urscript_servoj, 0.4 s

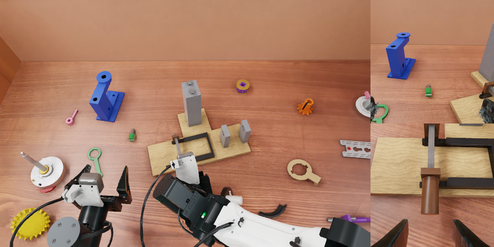R joints 61 99 50 -6 28 35, 262 58 81, 67 21 -72, 30 -95 0, 38. L joints -1 2 0 -6 1 0, 242 249 176, 99 -1 -14, -1 -100 0, 92. Camera 54 8 754, 49 8 -87, 5 -100 -6
servoj([1.0726, 1.7301, 0.8799, -0.1076, 0.4938, 0.6034]) # right
rq_move(149) # right
servoj([-0.0106, 0.0381, 0.0006, -0.1080, 0.0120, 0.0078]) # left
rq_move(0) # left

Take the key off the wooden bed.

servoj([1.0777, 1.7410, 0.8957, -0.1102, 0.5093, 0.6128]) # right
rq_move(151) # right
